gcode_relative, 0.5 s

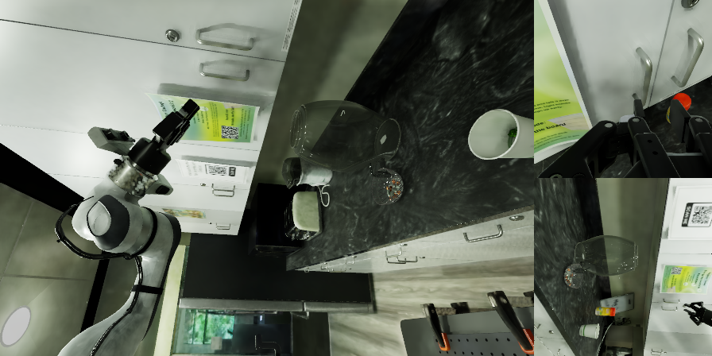R 564 -191 650, 64 -51 -57, -62 -78 -1, 31. Camera 131 -597 552, 54 83 -13, 0 -16 -99

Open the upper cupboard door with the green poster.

G91 G1 X-2.2 Y-11.1 Z8.0 A-0.1 B-0.1 C2.5 S31.0
